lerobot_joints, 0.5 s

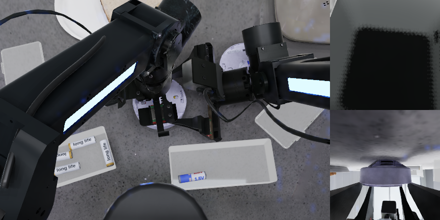R joints 11 138 75 -4 -63 -67, 394 -18 47, -2 91 -42, -100 -1 1, 82. L joints -32 138 104 -54 -1 -129, 392 10 52, 0 -1 -100, -99 -13 0, 54. Camera 158 -4 719, 30 0 -95, -2 -100 0
{"right_j1.pos": 10.9, "right_j2.pos": 137.8, "right_j3.pos": 75.0, "right_j4.pos": -4.5, "right_j5.pos": -63.3, "right_j6.pos": -66.9, "right_grip.pos": 99, "left_j1.pos": -31.8, "left_j2.pos": 137.8, "left_j3.pos": 104.5, "left_j4.pos": -54.4, "left_j5.pos": -1.1, "left_j6.pos": -129.1, "left_grip.pos": 65}

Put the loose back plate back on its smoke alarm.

{"right_j1.pos": 10.9, "right_j2.pos": 138.3, "right_j3.pos": 74.7, "right_j4.pos": -5.0, "right_j5.pos": -59.3, "right_j6.pos": -66.4, "right_grip.pos": 99, "left_j1.pos": -31.7, "left_j2.pos": 139.7, "left_j3.pos": 104.3, "left_j4.pos": -52.7, "left_j5.pos": -0.7, "left_j6.pos": -117.9, "left_grip.pos": 52}
